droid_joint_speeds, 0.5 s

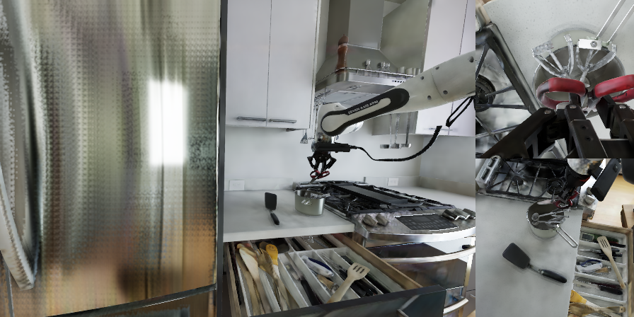R joints -9 -8 14 -112 -7 117 37, 579 39 241, 21 -12 -97, 48 87 0, 22. Camera -57 720 380, 94 -34 -9, -33 -94 3

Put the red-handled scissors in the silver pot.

[0.00, 0.06, 0.01, 0.06, -0.02, -0.01, 0.03, 1.00]
